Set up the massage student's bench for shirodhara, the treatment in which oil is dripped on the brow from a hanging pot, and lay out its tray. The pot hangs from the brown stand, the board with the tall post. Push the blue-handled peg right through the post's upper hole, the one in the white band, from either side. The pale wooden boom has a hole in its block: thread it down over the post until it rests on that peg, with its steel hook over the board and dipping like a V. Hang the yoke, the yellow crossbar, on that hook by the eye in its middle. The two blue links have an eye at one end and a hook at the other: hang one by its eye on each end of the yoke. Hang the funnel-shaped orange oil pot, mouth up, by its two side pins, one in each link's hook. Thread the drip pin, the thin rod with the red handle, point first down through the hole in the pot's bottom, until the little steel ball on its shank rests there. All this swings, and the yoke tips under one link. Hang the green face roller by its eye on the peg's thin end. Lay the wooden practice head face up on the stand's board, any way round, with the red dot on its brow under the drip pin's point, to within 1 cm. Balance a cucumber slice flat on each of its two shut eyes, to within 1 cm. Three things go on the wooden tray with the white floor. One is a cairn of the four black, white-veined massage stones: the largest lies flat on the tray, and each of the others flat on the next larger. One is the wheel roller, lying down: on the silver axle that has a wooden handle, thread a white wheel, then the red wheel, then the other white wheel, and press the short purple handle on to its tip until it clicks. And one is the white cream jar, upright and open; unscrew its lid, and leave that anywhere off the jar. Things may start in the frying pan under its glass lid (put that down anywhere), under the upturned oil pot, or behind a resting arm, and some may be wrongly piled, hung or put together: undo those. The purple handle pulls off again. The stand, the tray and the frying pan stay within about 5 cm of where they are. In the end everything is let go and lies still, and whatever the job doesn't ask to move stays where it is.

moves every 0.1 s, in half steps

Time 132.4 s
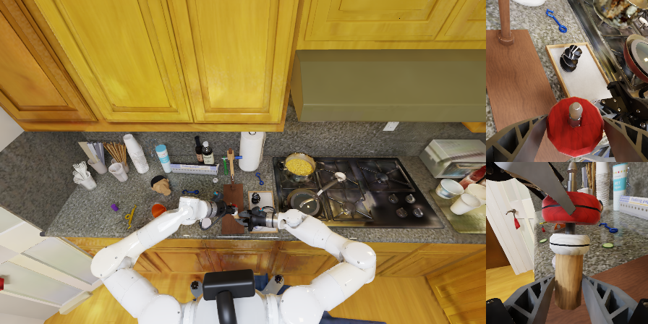C547 R493747384406527522528520594023e607694311 L491735388558571541580459457049e387695312

L504508494
L502506495
L503504496
L503504496
L503504496
L503504496
L503504496
L503502496
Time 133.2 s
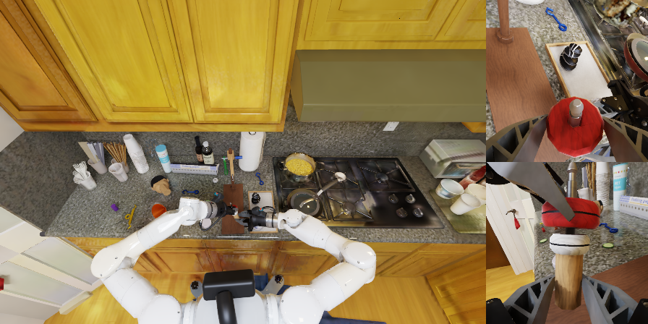C547 R493747384406527522528520594023e607694311 L491736388558571541580458457049e387695312

hold
hold
L501500497500500500515
L501500497500500500515
L502500499500500500513
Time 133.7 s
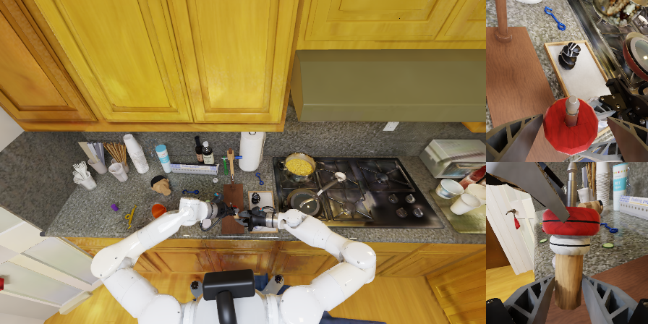C547 R493747384406527522528520594023e607694311 L492736387558571540580458457061e386695312

hold
hold
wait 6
L486486491
L475470482
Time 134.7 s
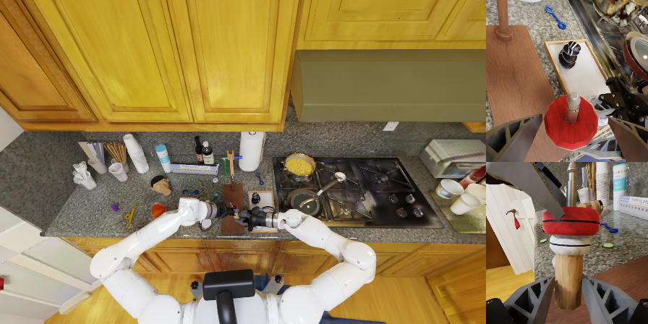C547 R493747384406527522528520594023e607694311 L491735386558571540580458458062e386695310

L460458480
L459454481
L435464495507496505500
L412474509509494509500
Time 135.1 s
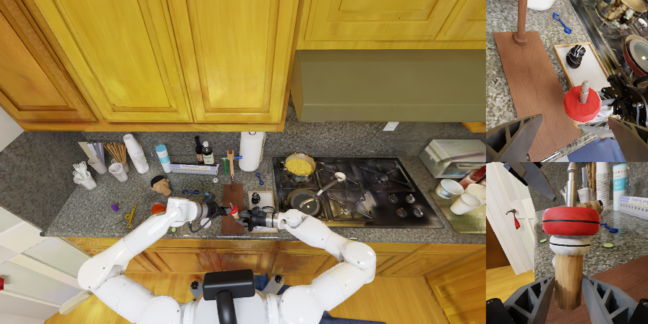C547 R493747384406527522528520594023e607694311 L482728383557571541581460458062e381692304

L413504545513492511500
L424528580514492513500
L447554595511492512500
L466564605511492512500
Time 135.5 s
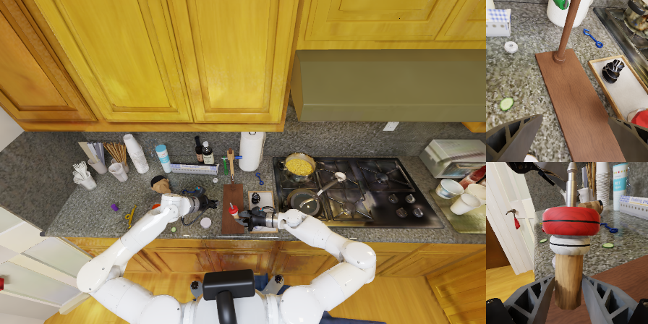C547 R493747384406527522528520594023e607694311 L466733400546571553587474459062e381695303

L478570606508492512500
L476570607508492512500
L473568609508492512500
L472570607508492512500e541512553
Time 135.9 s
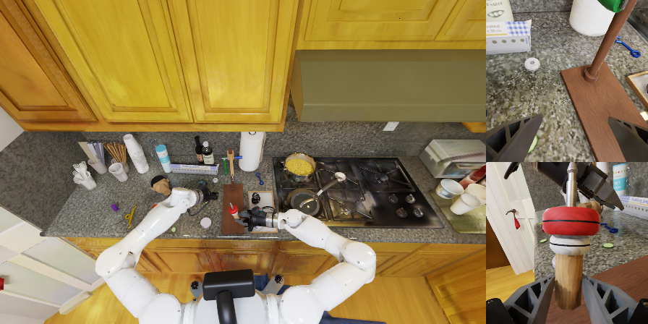C547 R493747384406527522528520594023e607694311 L461746423537570560591484462062e389699314

L472568607508492512500e544510551
L470566603509492513500
L473556592508492512500
L476554580507492510500
